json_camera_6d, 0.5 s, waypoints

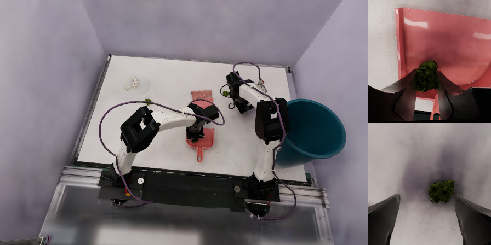R 319 -97 1081, 58 12 80, 33 87 -37, 76. L 50 80 993, -2 26 97, 100 -7 4, 25. Camera 947, 1 -46 -89
{"right": {"position": [0.319, -0.097, 1.081], "rotation": [0.741, -0.482, -0.468, 0.333, 0.869, -0.366], "gripper": 0.076}, "left": {"position": [0.050, 0.080, 0.993], "rotation": [-0.076, -0.964, 0.254, 0.997, -0.068, 0.041], "gripper": 0.025}}

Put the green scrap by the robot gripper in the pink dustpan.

{"right": {"position": [0.322, -0.092, 1.083], "rotation": [0.734, -0.489, -0.470, 0.332, 0.863, -0.380], "gripper": 0.077}, "left": {"position": [0.049, 0.081, 0.993], "rotation": [-0.074, -0.963, 0.258, 0.997, -0.064, 0.048], "gripper": 0.023}}
